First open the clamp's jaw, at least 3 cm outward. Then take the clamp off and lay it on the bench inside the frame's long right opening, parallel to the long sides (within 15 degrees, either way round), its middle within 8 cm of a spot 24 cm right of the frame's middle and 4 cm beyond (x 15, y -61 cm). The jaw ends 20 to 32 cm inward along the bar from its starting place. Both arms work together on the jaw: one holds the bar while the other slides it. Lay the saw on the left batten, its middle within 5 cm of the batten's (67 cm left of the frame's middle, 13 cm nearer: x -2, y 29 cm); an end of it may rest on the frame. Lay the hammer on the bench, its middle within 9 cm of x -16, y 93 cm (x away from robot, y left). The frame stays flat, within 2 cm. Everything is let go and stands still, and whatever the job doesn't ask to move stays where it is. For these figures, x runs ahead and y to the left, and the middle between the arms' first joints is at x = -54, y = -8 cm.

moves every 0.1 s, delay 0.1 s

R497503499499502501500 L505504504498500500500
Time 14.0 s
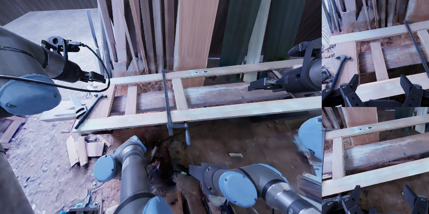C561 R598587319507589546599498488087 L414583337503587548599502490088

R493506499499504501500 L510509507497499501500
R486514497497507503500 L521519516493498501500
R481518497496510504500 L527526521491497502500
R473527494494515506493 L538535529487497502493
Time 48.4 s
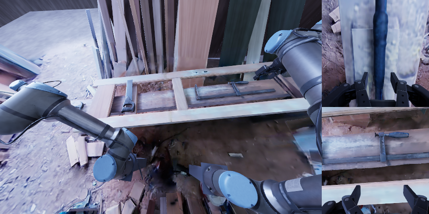C561 R652625368499600508600500503087 L261683357505600500492500600052

L501439496500500500518
L503434493500500500518
L503435491500500500529
L504442490500500501516
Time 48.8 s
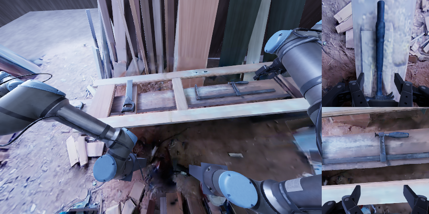C561 R652625368499600508600500503087 L262663355505600500492500600069

L502458493500500501517
L502470494500500501505
L500485497501500500505
L500492498
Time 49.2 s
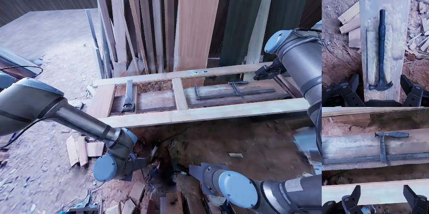C561 R652625368499600508600500503087 L263649353505600500492501600088

L499496500
L500497500
L500497500
L500498499
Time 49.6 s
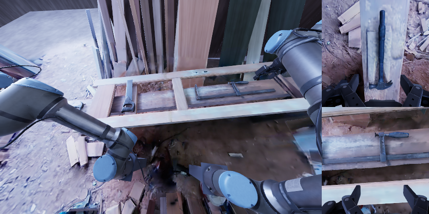C561 R652625368499600508600500503087 L263648353505600501492500600088

hold
hold
hold
hold
hold
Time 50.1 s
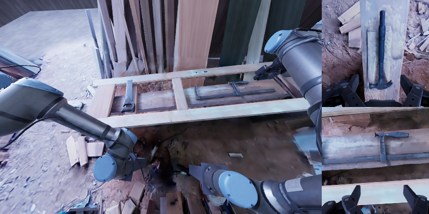C561 R652625368499600508600500503087 L263648353505600501492500600088

hold
hold
hold
hold
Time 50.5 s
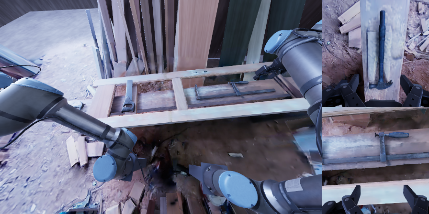C561 R652625368499600508600500503087 L263648353505600501492500600088

hold
hold
hold
hold
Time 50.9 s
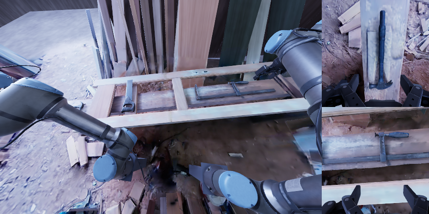C561 R652625368499600508600500503087 L263648353505600501492500600088

done
